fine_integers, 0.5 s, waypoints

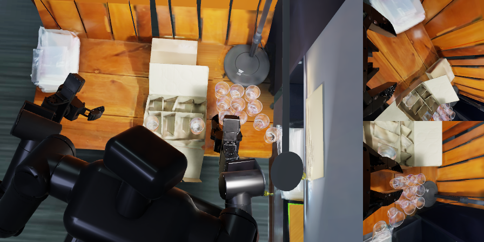R 387 -111 111, 68 25 -69, 33 -94 -1, 19. L 271 327 161, 55 -16 -82, -28 -96 0, 82. Camera 14 -108 1620, 20 8 -98, 39 -92 0
38684,-11084,11094,-27207,-4544,-11680,1935,27082,32652,16085,28899,-4046,9072,8240

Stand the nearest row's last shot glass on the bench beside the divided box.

40643,-27818,11673,-27741,-3974,-11632,1818,27082,32652,16085,28899,-4046,9072,8240
